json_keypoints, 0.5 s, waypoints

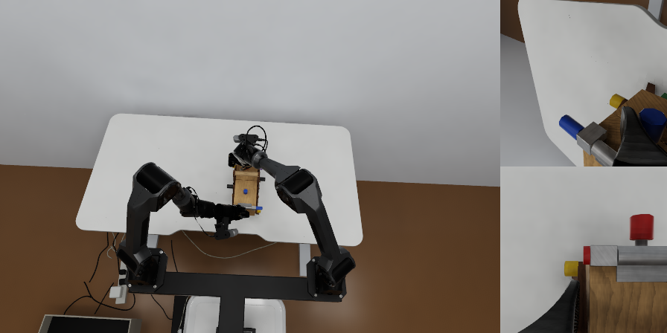R 419 -16 158, 35 0 -94, -1 -100 0, 96. L 201 -10 138, 16 -70 -70, 2 71 -70, 29. Camera -146 -27 1200, 47 0 -89, 5 -100 2
{"right": {"points": [377.1, -15.4, 270.2, 419.7, 42.4, 157.9, 419.1, -73.6, 157.9]}, "left": {"points": [182.1, 73.4, 221.5, 202.0, 7.0, 120.6, 200.9, -27.8, 155.1]}}

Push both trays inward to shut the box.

{"right": {"points": [349.3, -46.0, 349.8, 395.5, 8.9, 237.1, 382.8, -107.5, 236.1]}, "left": {"points": [160.7, 127.0, 296.1, 191.9, 62.2, 196.9, 199.7, 29.5, 233.0]}}
